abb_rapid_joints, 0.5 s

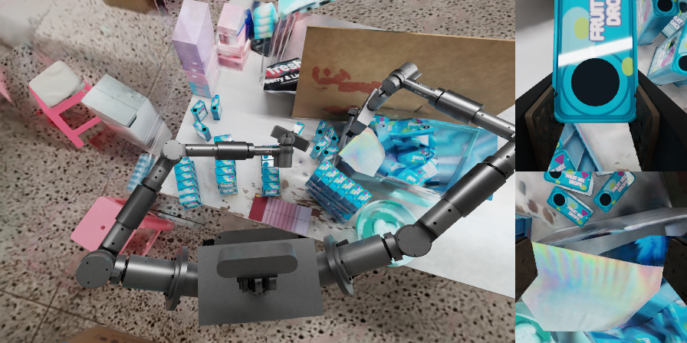R joints 2 23 -8 -95 112 66 -19, 479 -427 287, 3 5 -100, 80 -60 0, 78. L joints -10 107 -2 -57 -72 56 -68, 491 -198 193, 41 -25 -88, -53 -85 0, 31. Camera -4 -3 1340, 29 -2 -96, -8 -100 0
T_ROB_R: MoveAbsJ [2.2,22.8,-8.0,-94.5,111.6,66.0,-18.9], vmax, fine, tool0;
T_ROB_R: g_MoveTo 78.0;
T_ROB_L: MoveAbsJ [-10.2,106.8,-2.3,-57.2,-71.5,56.3,-68.1], vmax, fine, tool0;
T_ROB_L: g_MoveTo 31.0;

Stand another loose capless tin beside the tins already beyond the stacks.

T_ROB_R: MoveAbsJ [2.4,22.7,-7.8,-94.3,111.5,66.0,-19.1], vmax, fine, tool0;
T_ROB_L: MoveAbsJ [-2.2,100.4,0.6,-48.1,-74.8,49.7,-61.7], vmax, fine, tool0;
T_ROB_L: g_MoveTo 23.8;
